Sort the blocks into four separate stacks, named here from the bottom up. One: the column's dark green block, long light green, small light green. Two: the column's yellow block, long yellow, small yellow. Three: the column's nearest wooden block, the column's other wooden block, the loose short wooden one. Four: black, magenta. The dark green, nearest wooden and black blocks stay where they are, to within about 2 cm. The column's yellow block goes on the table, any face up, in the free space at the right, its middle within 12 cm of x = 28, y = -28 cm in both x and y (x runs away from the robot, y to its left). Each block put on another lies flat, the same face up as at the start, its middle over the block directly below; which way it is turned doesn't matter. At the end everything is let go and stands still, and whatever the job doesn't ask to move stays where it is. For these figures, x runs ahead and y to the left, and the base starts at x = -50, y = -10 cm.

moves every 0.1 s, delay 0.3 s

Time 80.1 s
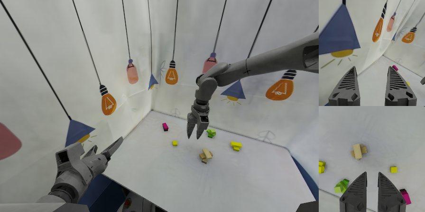C533 R547630364500600501400499505043e604514313 L441604336501537593595470512119e456561173 E500533

R472504500500498500500e482510511
R470507497499498500500
R478505498
R482505499499498500500
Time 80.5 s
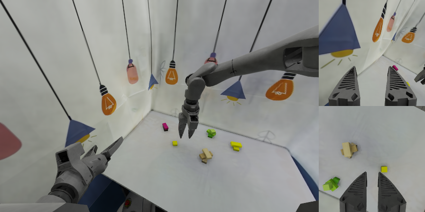C533 R536630365500600501400500501043e597515317 L441604336501537593595470512119e456561173 E500533

R485505499
R487505498499498500500
R489505497
R490504497
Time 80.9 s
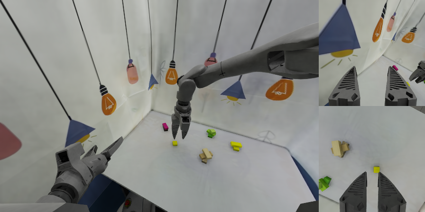C533 R527632366500600501400500499043e591517321 L441604336501537593595470512119e456561173 E500533

R493502497
R497503498
R499505498
R499507498
